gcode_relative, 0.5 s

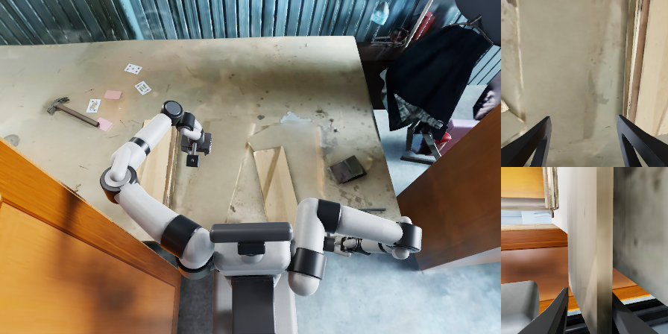R 126 -203 30, 25 93 -26, -2 -26 -96, 31. L 415 194 283, 1 12 -99, 8 99 12, 57. Camera -184 -4 1292, 46 0 -89, -3 -100 -2

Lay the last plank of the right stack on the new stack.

T1 G91 G1 X-1.7 Y-2.5 Z5.1 A1.8 B-2.1 C0.4 S0.0
T2 G91 G1 X0.0 Y0.0 Z0.0 A0.0 B0.0 C0.0 S56.0
